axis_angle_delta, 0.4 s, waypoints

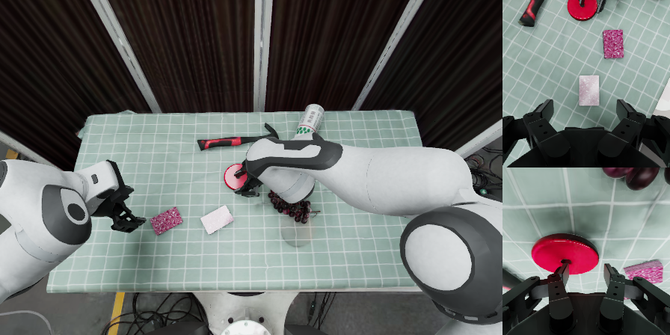R 525 25 33, -3 64 -77, -100 -3 1, 49. L 395 279 181, 17 -30 -94, -86 -51 0, 85. Camera 192 -24 895, 41 1 -91, 3 -100 0

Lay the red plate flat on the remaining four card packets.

right position: 0.1 0.1 -0.7; rotation: 0.77 0.49 0.40 0.1; gripper: 4.9
left position: 0.0 0.0 0.0; rotation: -0.92 0.05 -0.39 0.1; gripper: 8.5
